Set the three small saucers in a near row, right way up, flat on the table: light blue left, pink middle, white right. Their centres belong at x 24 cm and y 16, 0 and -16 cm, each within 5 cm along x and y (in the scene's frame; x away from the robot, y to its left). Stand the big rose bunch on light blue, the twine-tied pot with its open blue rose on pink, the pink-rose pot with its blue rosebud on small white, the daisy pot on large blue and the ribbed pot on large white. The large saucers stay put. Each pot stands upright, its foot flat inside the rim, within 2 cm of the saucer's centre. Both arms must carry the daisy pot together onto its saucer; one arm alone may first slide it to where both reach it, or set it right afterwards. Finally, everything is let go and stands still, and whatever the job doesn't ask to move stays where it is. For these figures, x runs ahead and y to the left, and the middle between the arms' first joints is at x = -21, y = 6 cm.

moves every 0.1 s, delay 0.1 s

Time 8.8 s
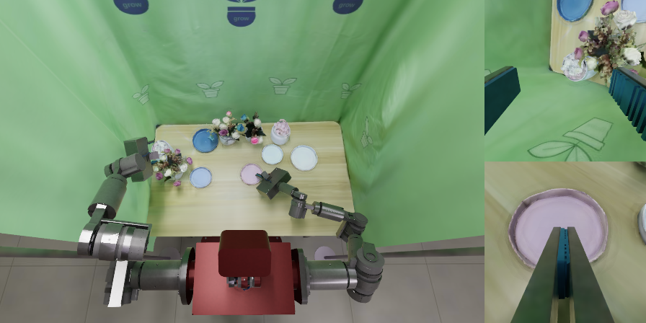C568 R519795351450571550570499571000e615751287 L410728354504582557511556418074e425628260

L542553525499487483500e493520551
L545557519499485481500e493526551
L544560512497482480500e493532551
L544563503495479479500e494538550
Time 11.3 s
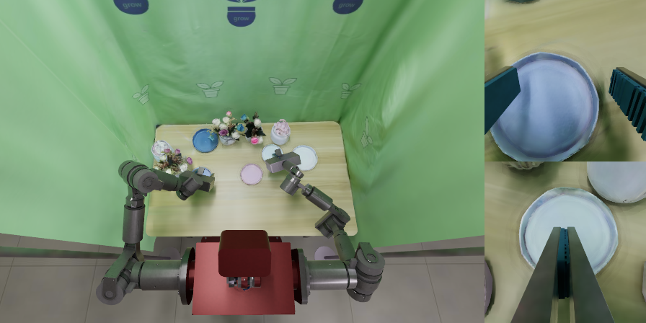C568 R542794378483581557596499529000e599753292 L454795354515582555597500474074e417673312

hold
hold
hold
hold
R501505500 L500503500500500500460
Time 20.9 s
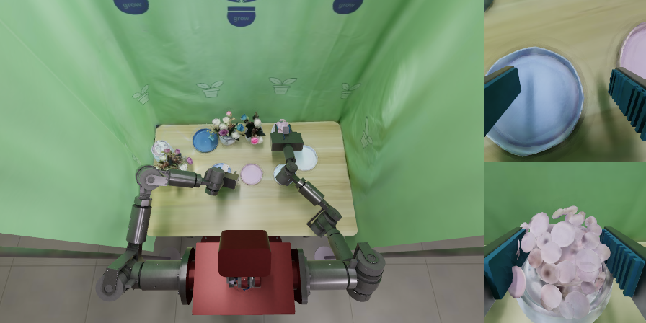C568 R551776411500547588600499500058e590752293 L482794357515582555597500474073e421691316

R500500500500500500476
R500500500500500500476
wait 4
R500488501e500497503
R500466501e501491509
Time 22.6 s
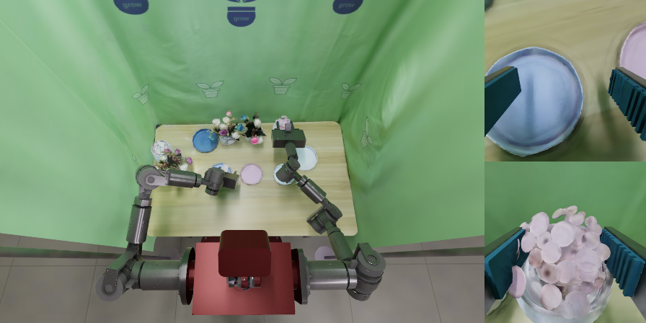C568 R553766409502547588600499498058e590751293 L482794357515582555597500474073e421691316

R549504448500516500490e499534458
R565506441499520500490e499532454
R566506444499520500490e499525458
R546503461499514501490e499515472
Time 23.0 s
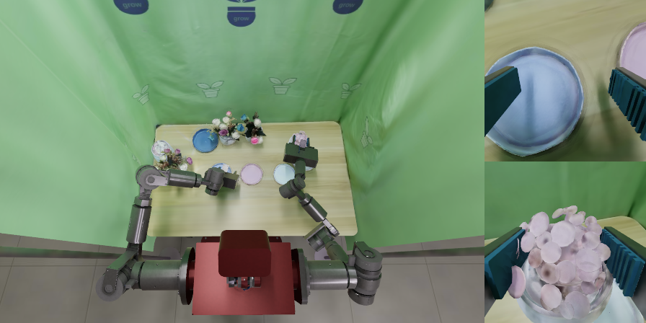C568 R575767387523546586597499474053e590764278 L482794357515582555597500474073e421691316

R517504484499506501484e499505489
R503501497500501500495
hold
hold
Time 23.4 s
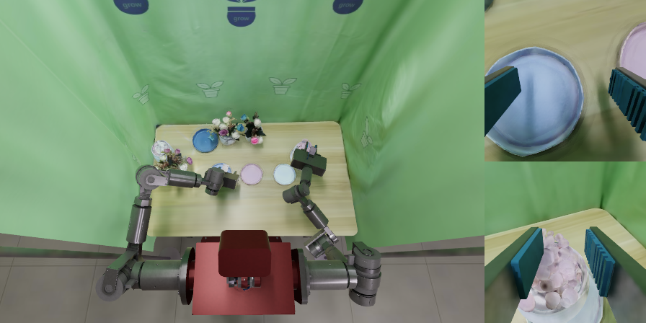C568 R583767380530547583594500466034e590767273 L482794357515582555597500474073e421691316

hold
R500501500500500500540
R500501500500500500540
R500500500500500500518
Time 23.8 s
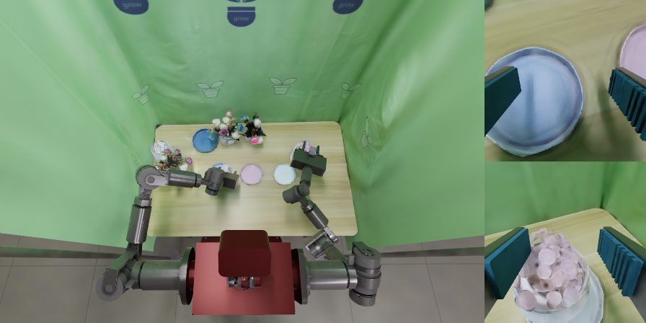C568 R583767380530546583594500466065e590767272 L482794357515582555597500474073e421691316

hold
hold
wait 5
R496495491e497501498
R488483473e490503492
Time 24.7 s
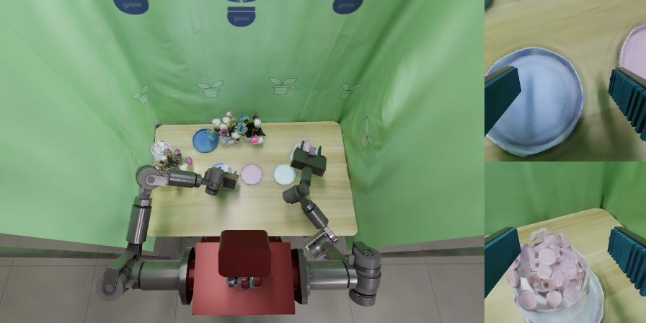C568 R582766379530546583594500466074e590767272 L482794357515582555597500474073e421691316

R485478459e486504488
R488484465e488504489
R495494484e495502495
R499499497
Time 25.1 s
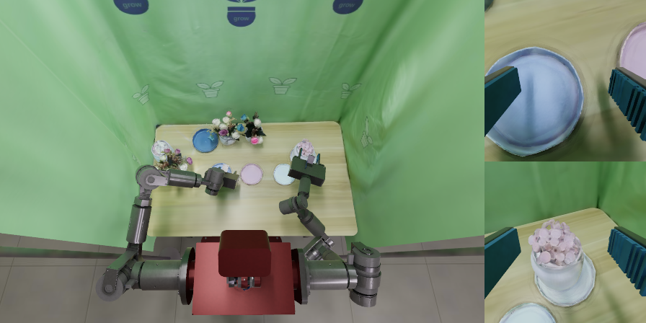C568 R577759367530546584594501466074e586768269 L482794357515582555597500474073e421691316

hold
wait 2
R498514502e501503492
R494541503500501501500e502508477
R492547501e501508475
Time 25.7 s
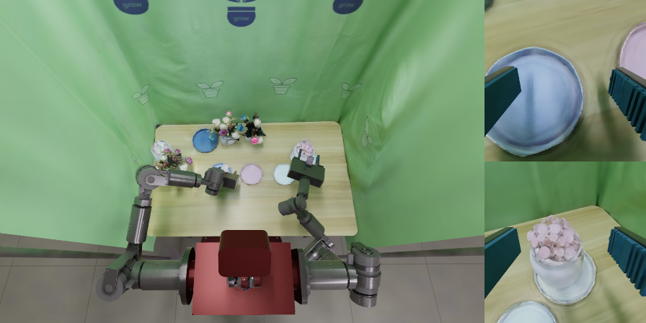C568 R577764367530546584594501465074e586769266 L482794357515582555597500474073e421691316

R496524499e500503488
R499505499
hold
hold
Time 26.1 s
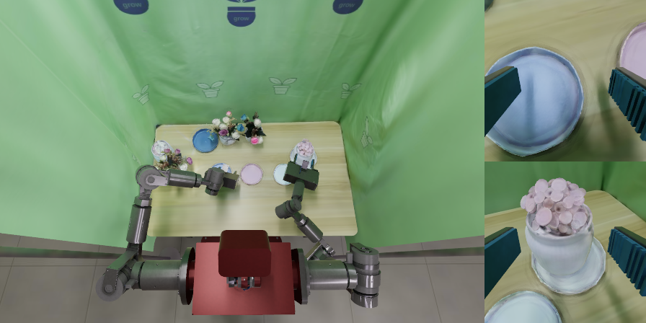C568 R575774366530547583594501465074e586771261 L482794357515582555597500474073e421691316

hold
R502502511e501498507
R507504533500499499500e504494522
R513505548e507490532
R512503538e506491525
R506500517e502495512
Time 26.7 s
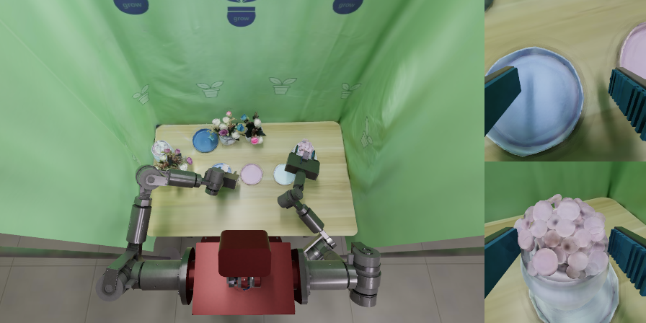C568 R577775378530546583594500466074e588769268 L482794357515582555597500474073e421691316

R501499503
hold
hold
hold
R500500500500500500460
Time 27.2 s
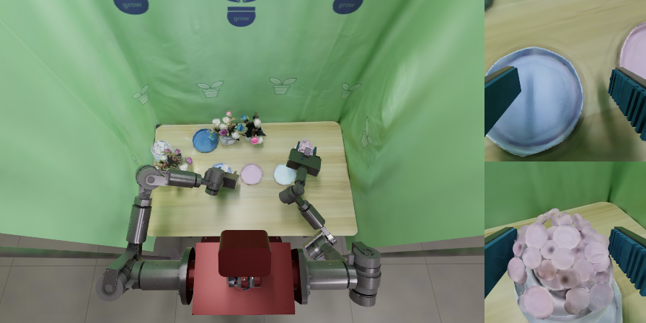C568 R579775383530546584594500466074e589767271 L482794357515582555597500474073e421691316

R500500500500500500460
R500500500500500500481
R500500500500500500481
R500500500500500500481
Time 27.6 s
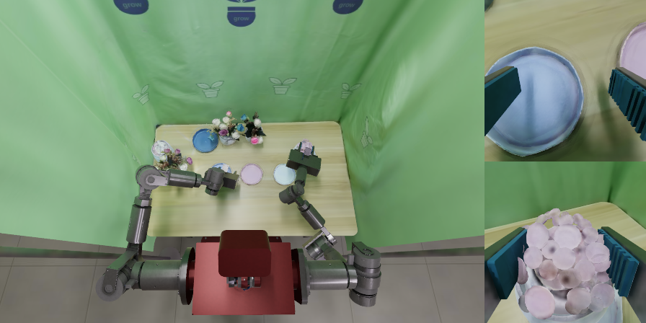C568 R579775383530546584594500466053e589767271 L482794357515582555597500474073e421691316

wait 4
R503500497e502501498
R508499492e505503493
R509500490e506503492
R505500494e503502496
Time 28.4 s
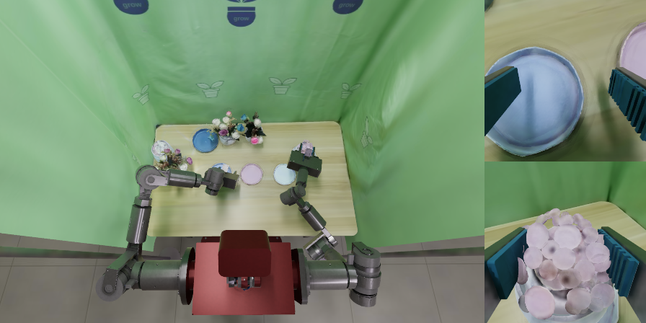C568 R580775381530546584594500467053e590768269 L482794357515582555597500474073e421691316

hold
hold
hold
hold
R500500500500500500522
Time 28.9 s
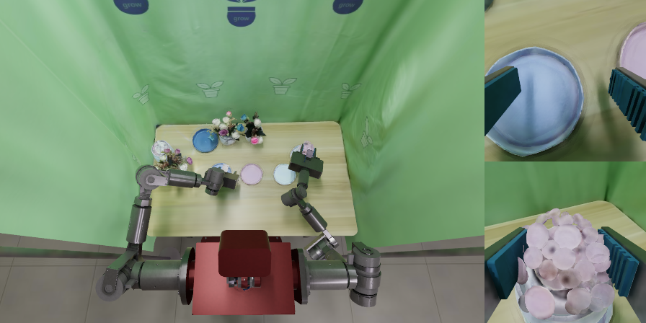C568 R581775380530546584594500466053e590769268 L482794357515582555597500474073e421691316

R500500500500500500523
R500500500500500500509
hold
hold
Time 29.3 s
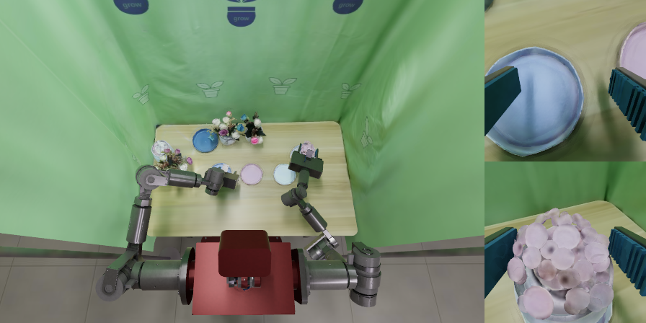C568 R581775380530546584594500466074e590769267 L482794357515582555597500474073e421691316

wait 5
R494498486e497503491
R485493458e492508474
R485493451499500501500e491509470
R495498476e496504486
R499500495
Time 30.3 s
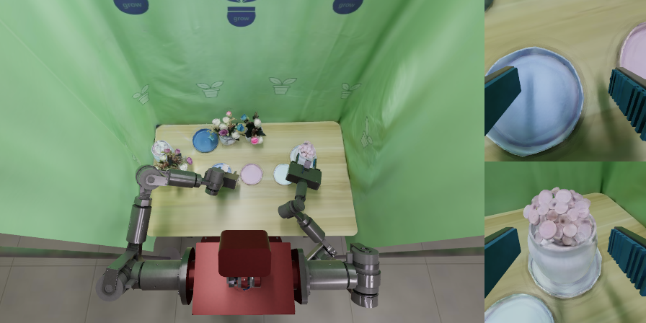C568 R577773366529547583594501466074e588771260 L482794357515582555597500474073e421691316

hold
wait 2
L501499502501501500500e500500500
L504498506502503499500e500498500
L509495511504505497500e500496499
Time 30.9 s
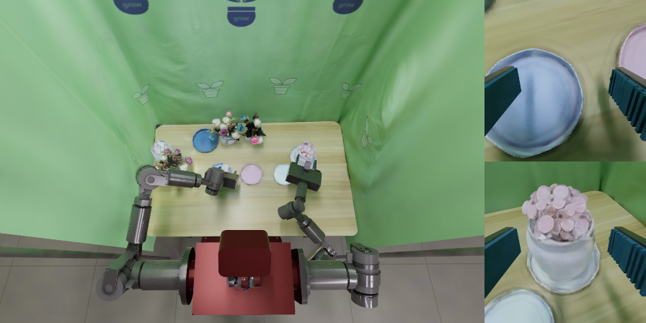C568 R577773365530548583594501466074e588771259 L483794357516581556596499473073e421691316

L512492516506507497500e500495499
L515489519507509497500e500494499
L518487520507511496500e500492499
L520485520508514496500e500490498
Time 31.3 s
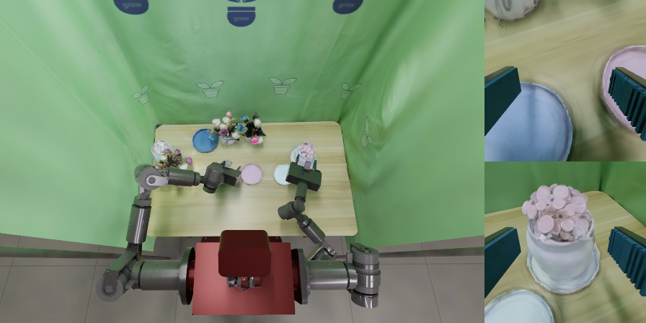C568 R577773365530548583594501466074e588771259 L488790364527575560592497461073e421689316

L520483519509517497500e501488498
L519483515509519498500e501487497
L517485510508520500500e501487497
L513488504507522503500e501487497
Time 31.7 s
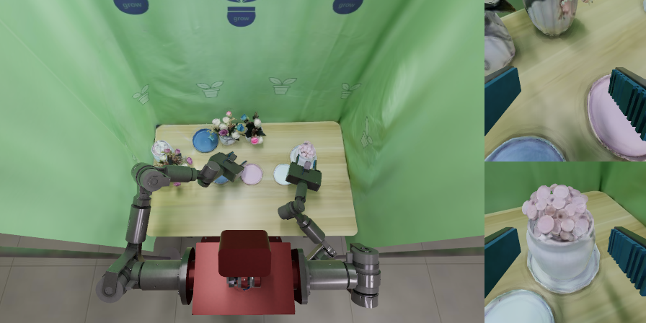C568 R577773365530548583594501466074e588771259 L496784370544567560581499442073e421684315

L508491499506524505500e501486496
L502496494504524507500e501486496
L492501490503524510500e501486495
L483505486501523512500e501486495
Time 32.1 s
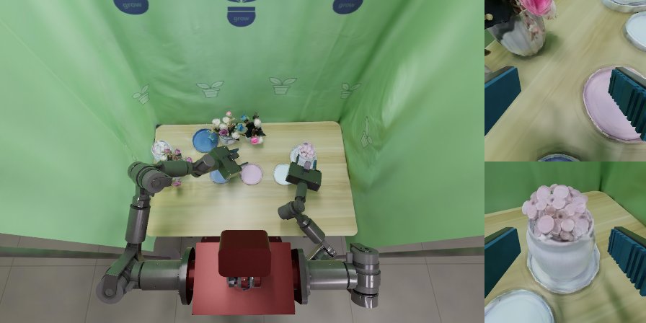C568 R577773365530548583594501466074e588771259 L499780369560567545552511415073e421678313

L472508485500523515500e502485494
L462510485499521517500e500486495
L452510485497519519500e501486494
L444509486496517520500e502487494
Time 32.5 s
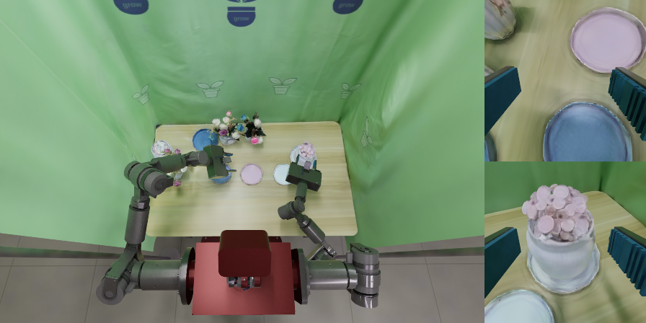C568 R577773365530548583594501466074e588771259 L486784362554580524517518403073e422672311

L439506488495514521500e502488494
L437503488495511521500e501489494
L435499490495510520500e501489494
L438494493495507519500e502491495
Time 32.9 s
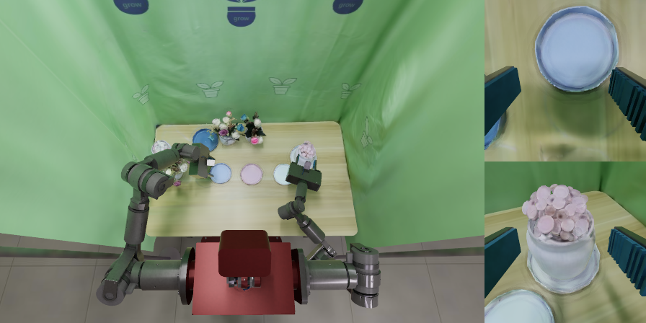C568 R577773365530548583594501466074e588771259 L460787357530595509493511401073e423667308

L443492493495505518500e502492495
L449490495496504515500e501493496
L460490495497502512500e501494496
L472492496498501509500e501496497
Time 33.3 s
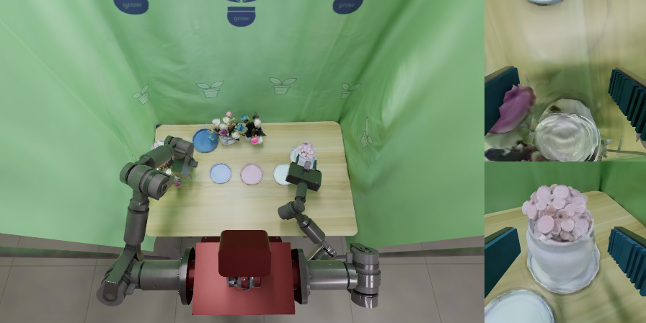C568 R577773365530548583594501466074e588771259 L436783354506600501484502401073e423664307

L484495499499501505500e500498499
L494498500e500499500
hold
hold
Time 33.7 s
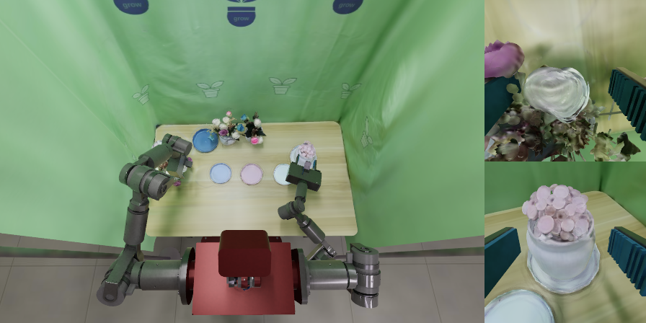C568 R577773365530548583594501466074e588771259 L430782353500600499482499402073e423662306

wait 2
L488501503e491501502
L465503509e476504506
L461504509e473505506
L480503503e486503503
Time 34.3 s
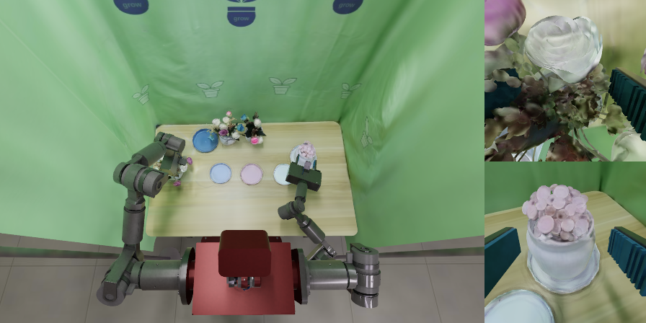C568 R577773365530548583594501466074e588771259 L424781356500600500482500402073e419663307

L496501500
hold
hold
hold
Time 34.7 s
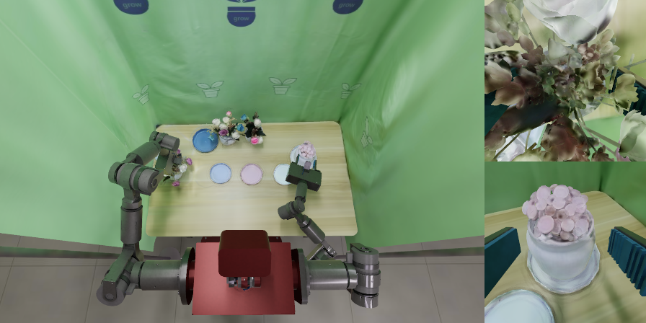C568 R577773365530548583594501466074e588771259 L418782357499600500483500401073e415664308

L500500500500500499468
L500500500500500499468
L500500500500500500481
L500500500500500500480
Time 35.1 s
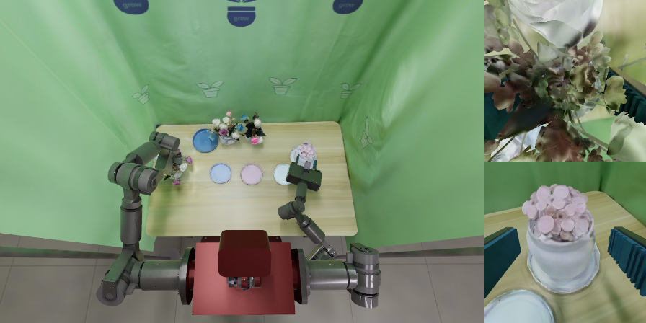C568 R577773365530548583594501466074e588771259 L418782357500600500483500401062e415663307

L500500500500500500480
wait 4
L498500495e500496498
L495500483e499488493
L493499474e499482489
L494497480e500485491
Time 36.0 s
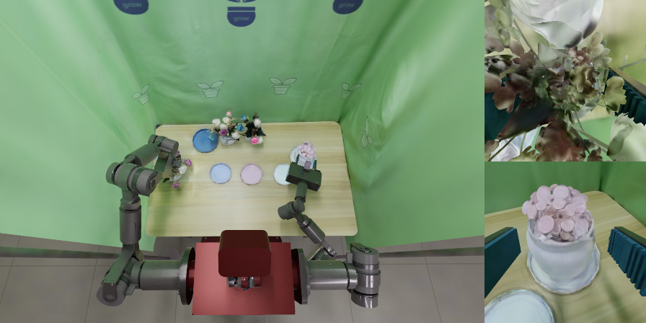C568 R577773365530548583594501466074e588771259 L417782352500600500482500402062e415661306

L498498492e500493496
hold
hold
hold
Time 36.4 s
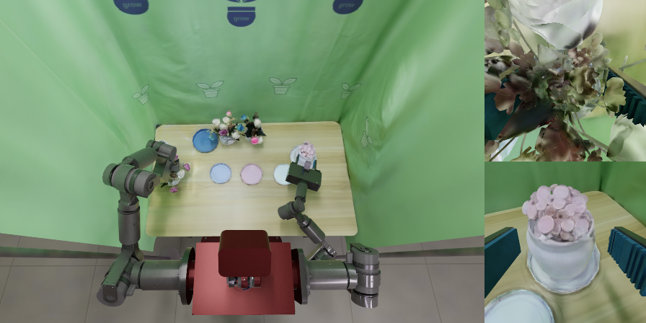C568 R577773365530548583594501466074e588771259 L416782348500600500482500402061e415658304

hold
L500500500500500500514
L500500500500500500513
L500500500500500500505
hold
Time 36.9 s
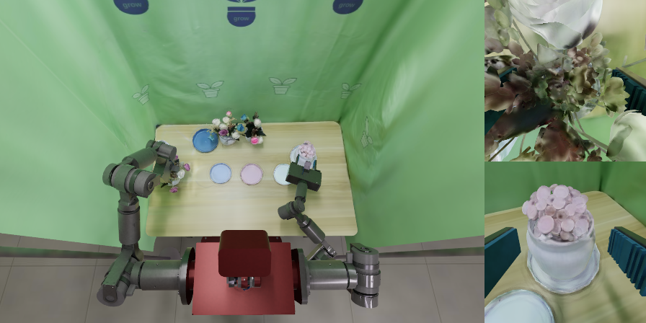C568 R577773365530548583594501466074e588771259 L416782348500600500482500402074e415657304

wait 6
L507484499e503490493
L520454495e510472479
L521449494e511470475
L510475496e505485487
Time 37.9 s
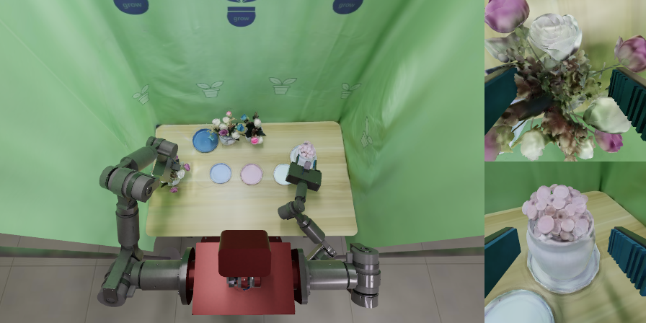C568 R577773365530548583594501466074e588771259 L421770346500600499482499402074e417652300

L502495499
hold
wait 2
L500498502500499501500e502500500
L502492505500495501500e503500499
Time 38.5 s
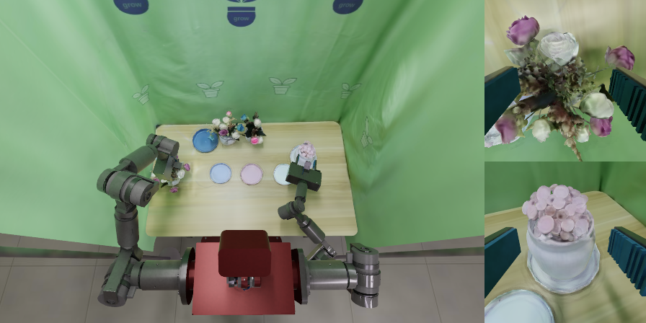C568 R577773365530548583594501466074e588771259 L422766346500600500482500402074e418648296

L504485508500489501500e504498498
L506479511501484502500e506498497
L507474512501481502500e508497496
L508468512501479502500e509497496
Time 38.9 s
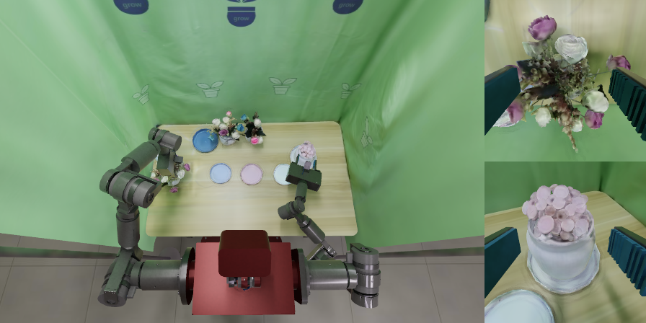C568 R577773365530548583594501466074e588771259 L424759349497600500502500400074e420648296

L509466511502478503500e509497495
L510465510502478503500e509497495
L510466507502479502500e509498496
L509469505502481502500e508498496
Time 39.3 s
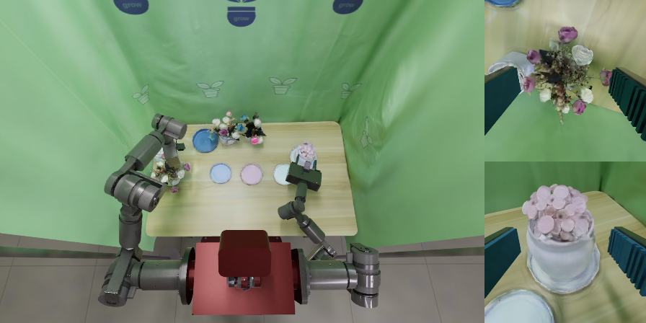C568 R577773365530548583594501466074e588771259 L428745354493600501536503407074e424647294

L507474503501484502500e506499497
L506480501501488501500e505499498
L503489500501494501500e503498497
L501496500e501499499
